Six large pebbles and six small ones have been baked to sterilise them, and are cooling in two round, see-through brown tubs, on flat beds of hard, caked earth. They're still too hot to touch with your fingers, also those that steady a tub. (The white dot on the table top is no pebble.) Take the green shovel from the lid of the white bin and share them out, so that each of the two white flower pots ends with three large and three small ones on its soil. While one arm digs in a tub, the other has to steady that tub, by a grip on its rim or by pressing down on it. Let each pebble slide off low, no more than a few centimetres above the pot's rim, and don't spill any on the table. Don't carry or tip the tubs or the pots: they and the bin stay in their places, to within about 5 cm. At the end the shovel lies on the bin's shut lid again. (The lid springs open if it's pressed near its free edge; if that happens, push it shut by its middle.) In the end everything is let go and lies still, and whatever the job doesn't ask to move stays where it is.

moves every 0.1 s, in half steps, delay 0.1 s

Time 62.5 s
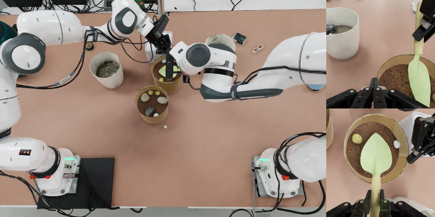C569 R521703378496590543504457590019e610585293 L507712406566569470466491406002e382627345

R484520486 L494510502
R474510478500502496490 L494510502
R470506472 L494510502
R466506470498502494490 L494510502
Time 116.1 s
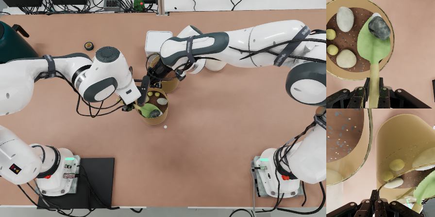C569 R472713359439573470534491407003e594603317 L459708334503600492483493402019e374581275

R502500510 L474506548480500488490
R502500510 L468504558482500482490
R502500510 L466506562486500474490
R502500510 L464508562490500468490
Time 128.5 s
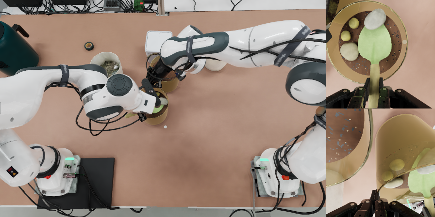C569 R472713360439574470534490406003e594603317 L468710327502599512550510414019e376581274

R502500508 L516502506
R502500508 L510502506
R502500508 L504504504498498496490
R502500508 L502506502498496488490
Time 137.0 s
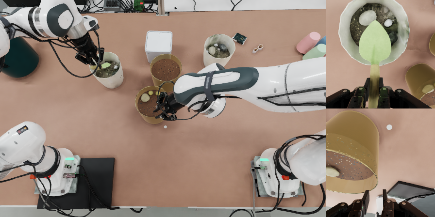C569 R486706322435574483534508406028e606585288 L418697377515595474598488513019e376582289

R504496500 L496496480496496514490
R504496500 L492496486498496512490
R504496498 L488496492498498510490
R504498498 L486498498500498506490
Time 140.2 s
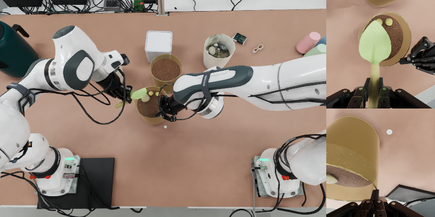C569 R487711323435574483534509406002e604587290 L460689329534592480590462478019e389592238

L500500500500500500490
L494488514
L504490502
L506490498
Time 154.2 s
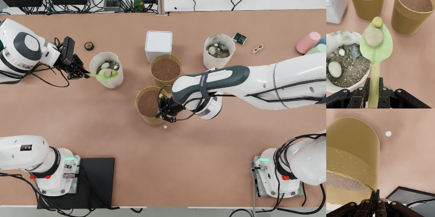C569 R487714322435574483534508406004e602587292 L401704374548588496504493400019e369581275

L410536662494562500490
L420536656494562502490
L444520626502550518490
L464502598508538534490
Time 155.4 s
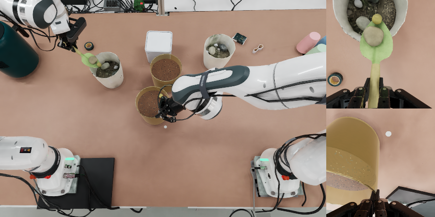C569 R487714322435574483534508406004e602587292 L383699406487599495465491407019e368585301

L532450480520500528490
L516438486512498514490
L522418478504492504490
L534400470498488500490
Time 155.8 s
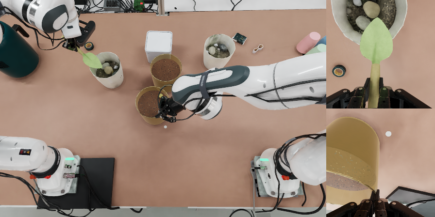C569 R487714322435574483534508406004e602587292 L387693404474597502466493406019e371583295

L586418442492484494490
L632444416488482492490
L664474396486480490490
L676492386484478490490
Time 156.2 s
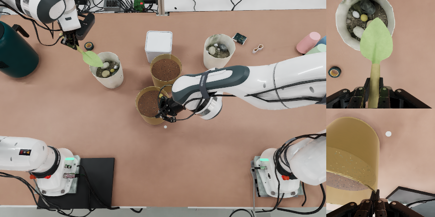C569 R487714322435574483534508406004e602587292 L395683396478597494473488404019e371582291

L674502384484476488490
L668506384482476488490
L666510386482476488490
L664516386482476488490
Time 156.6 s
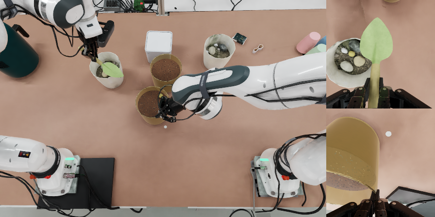C569 R487714322435574483534508406004e602587292 L419684379487597481482479404019e374582290

L660528390482478488490
L652540394482480490490
L642552398482480490490
L638560402484480490490
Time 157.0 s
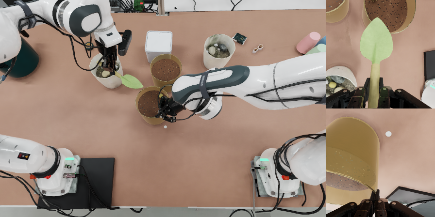C569 R487714322435574483534508406004e602587292 L441688363497595470489470405019e377583291

L620558416488484492490
L600550428490486494490
L568532450496490498490
L542518468500492500490
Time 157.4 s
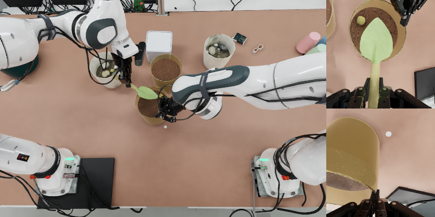C569 R487714322435574483534508406004e602587292 L457695353503593463493463407019e380584295

L526506480502494500490
L520500484502494500490
L520500484502494502490
L518500484504494502490
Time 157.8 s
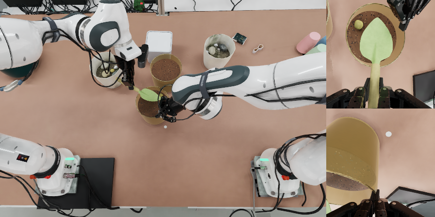C569 R487714322435574483534508406004e602587292 L459697351504592462494462408019e380585296

L516500486
L512502486
L504500490
L498500496
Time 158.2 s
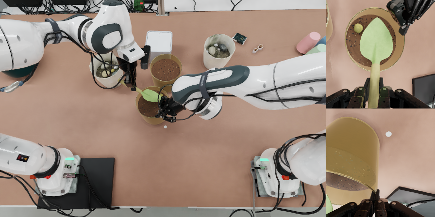C569 R487714322435574483534508406004e602587292 L461697350505593463496463407019e381585296

L494498500
L494496502
L494496502
L494496502
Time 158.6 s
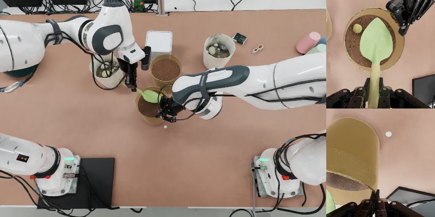C569 R487714323435574483534508406004e602587292 L462697349504593463497463407019e381585296

L494496502
L496498502
hold
hold
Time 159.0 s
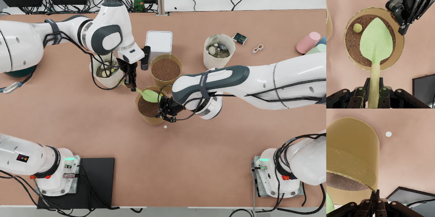C569 R487714323435574483534508406004e602587292 L461697349504593464497464407019e381585295

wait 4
L500522500
L498542500498502498490
L496562500
L498574502
L502570502498506500490
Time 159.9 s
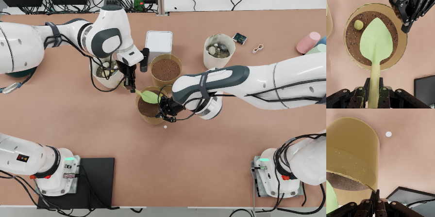C569 R487714323435574483534508406004e602587292 L460701349505593464498464407019e381585295

L504560504498508504490
L510544512498510504490
L516534520500510506490
L526522528502510506490
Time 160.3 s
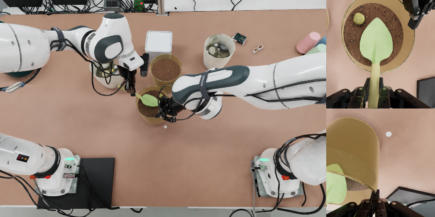C569 R487714323435574483534508406004e602587292 L458708349504593463499463407019e382586299

L534516538502510508490
L540514542500508508490
L544512544498506510490
L540510540498506510490
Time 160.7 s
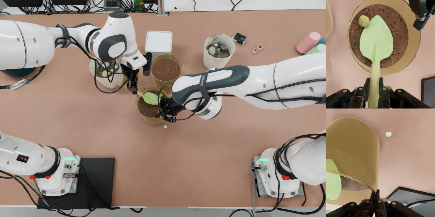C569 R487714323435574483534508406004e602587292 L461709352501594465496465407019e383588303

L536510538498504508490
L528510528498504508490
L518510520498502506490
L512510514498502506490
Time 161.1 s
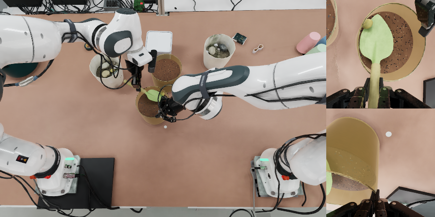C569 R487714323435574483534508406004e602587292 L465709356499593464496464407019e385590308

L508510512498502506490
L508508510498504506490
L508508510498504506490
L508510510498502506490
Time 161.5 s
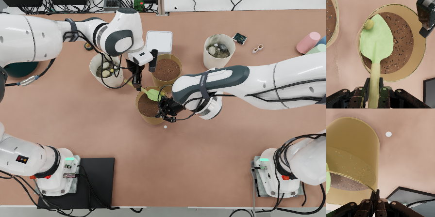C569 R487714323435574483534508406004e602587292 L465709356498593464496464407019e385591309

L508510508
L506508506
L508506504
L508502502
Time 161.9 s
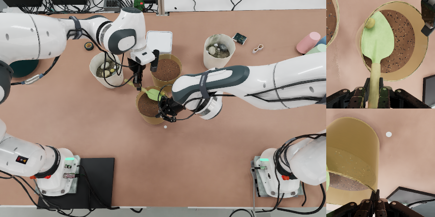C569 R487714323435574483534508406004e602587292 L465710357495593463495462407019e387593311

L508500500
R500500496 L506496498508500494490
R500500496 L502494496514502488490
R498498496 L498492494520504484490
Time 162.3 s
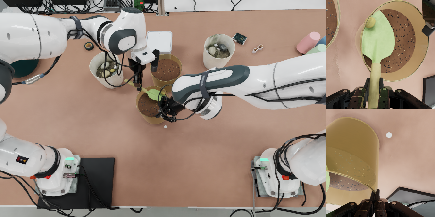C569 R487714323435574484534508406004e602587292 L465711357495593463496462407019e387593311

R498498494 L494490490524506482490
R498498492 L490488488528508478490
R498498492 L488488486526508478490
R498498492 L486488486526508476490
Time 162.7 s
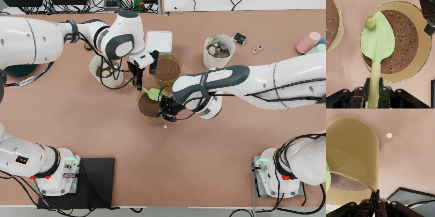C569 R488714323435574484533508406004e602587292 L465711358499596472492472404019e385590306

R498498494 L484488486524508476490
R498498494 L482490486522508476490
R498498494 L480490484522506476490
R498498494 L474488480520506478490
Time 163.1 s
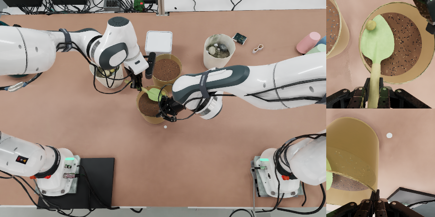C569 R488714323435574484533508406004e602587292 L466711357507598482487483402019e383586298

R498498494 L468486476520506480490
R498498494 L456484468520506480490
R498498494 L444482462520506480490
R498498494 L432486460520506474490
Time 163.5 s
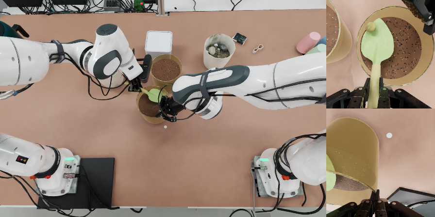C569 R488714323435574484533508406004e602587292 L466711355518598488485491402019e381584290

R498498496 L422490460520504470490
L418484466516504470490
R502498506 L416478470510502472490
R502498508 L428470478504502480490
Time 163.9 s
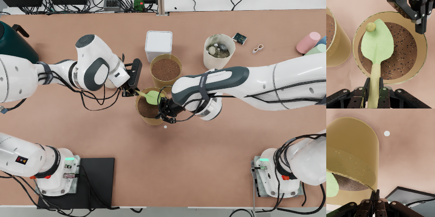C569 R487714321435574482535508406004e602587292 L462710351534594492484498401019e377581280

R502498508 L440468484502502488490
R502498508 L456474484500504494490
R502498508 L466482482502504496490
R502498508 L470490482502506496490
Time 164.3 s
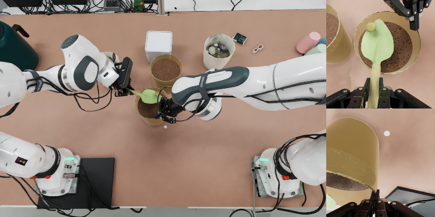C569 R487714321435574483534508406004e602587292 L458706350539592493485498401019e374581274

R502498508 L470492482502506496490
R502498508 L470494484502506496490
R502498508 L470494484502504496490
R502498508 L470492488
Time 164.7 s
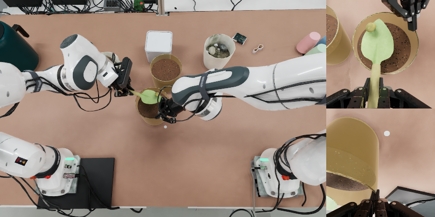C569 R487714321435574482534508406004e602587292 L457706350540591492484498401019e374581273

R502500508 L476490492506504500490
R502500506 L486488496
R502500506 L496490500
L500496502
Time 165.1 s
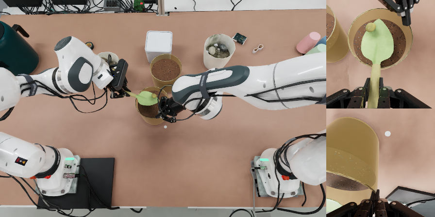C569 R487714322435574483534508406004e602587292 L454706348540591493483500401019e372581269

L504502502
L506506502
L506506502
L506506502
L504506504
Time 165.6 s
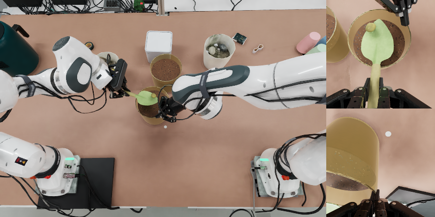C569 R487714322435574483534508406004e602587292 L453705348540591493482501402019e372581267

L504506504
L502506506
L502506506
L504504506
L504502506
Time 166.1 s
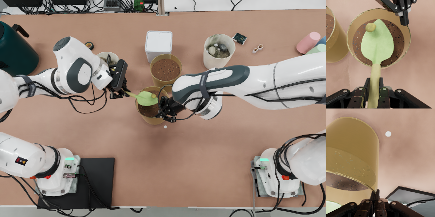C569 R487714322435574483534508406004e602587292 L453705347540591493482500402019e372581268

L506500506
L506498506
L506496506
L504498504
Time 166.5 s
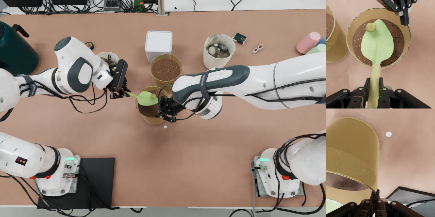C569 R487714323435574483534508406004e602587292 L454706348540591493482500402019e372581268

hold
hold
hold
hold
R500500498500500500524 L494500500500498498490
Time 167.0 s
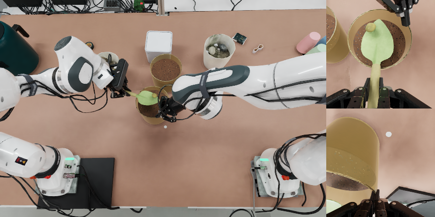C569 R487714323435574483534508406004e602587292 L454705348540591493482500402019e372581269

R500500498500500500524 L492500502500498496490
R500500498500500500524 L482498504500494490490
R502504494500498500510 L472498506500492484490
R504510490 L448500512500486488490
